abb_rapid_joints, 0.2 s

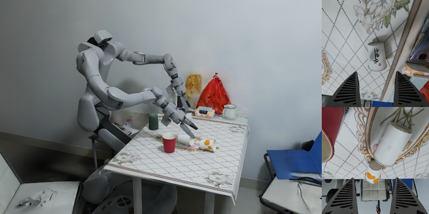R joints -14 -38 -88 -113 -84 6 69, 602 -6 107, 75 10 -65, -11 99 4, 109. L joints 91 72 -20 -115 59 -58 -51, 456 393 112, 44 -2 -90, -10 99 -7, 102. Camera 958 -1612 868, -32 88 -34, 94 34 0
T_ROB_R: MoveAbsJ [-14.4,-37.7,-87.7,-113.0,-83.5,6.2,69.3], vmax, fine, tool0;
T_ROB_R: g_MoveTo 109.2;
T_ROB_L: MoveAbsJ [91.2,71.9,-20.1,-115.5,58.5,-57.7,-50.6], vmax, fine, tool0;
T_ROB_L: g_MoveTo 101.8;

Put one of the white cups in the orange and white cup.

T_ROB_R: MoveAbsJ [-13.9,-35.8,-86.7,-110.6,-81.6,6.2,69.1], vmax, fine, tool0;
T_ROB_R: g_MoveTo 109.3;
T_ROB_L: MoveAbsJ [85.4,76.9,-13.6,-113.0,55.1,-56.4,-50.9], vmax, fine, tool0;
T_ROB_L: g_MoveTo 102.4;
